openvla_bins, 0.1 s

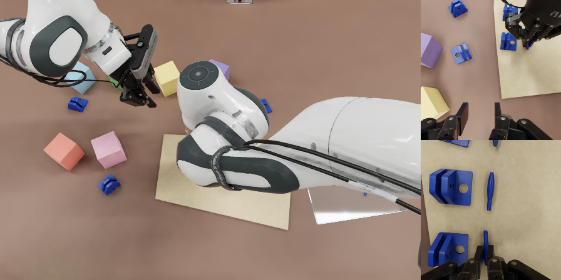R -2 53 940, 5 47 88, -17 88 -45, 8. L -143 -106 918, 42 48 77, -18 87 -45, 36. Camera 876, -5 -46 -88

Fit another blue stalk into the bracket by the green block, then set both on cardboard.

128 128 128 128 128 128 7 128 128 128 127 129 127 104
